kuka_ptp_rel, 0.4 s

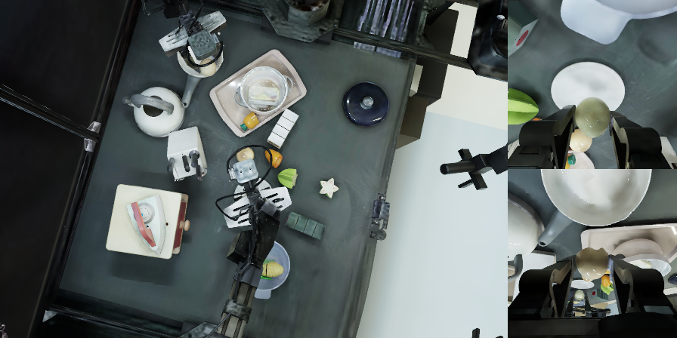R joints -60 0 36 37 65 -121, 187 -228 99, -35 42 -84, -74 -67 -2, 39. L joints -5 14 23 17 41 -52, 0 56 53, 19 -23 -96, 82 57 2, 35. Camera -11 87 1082, 3 -10 -99, -97 -25 0

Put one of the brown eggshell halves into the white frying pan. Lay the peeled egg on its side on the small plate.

R: PTP_REL {A1 -2.55, A2 2.49, A3 -0.49, A4 -1.02, A5 0.97, A6 -4.06}
R: GRIP(0.0)
L: PTP_REL {A1 0.12, A2 -0.10, A3 -0.07, A4 -0.08, A5 0.12, A6 0.20}
L: GRIP(0.0)
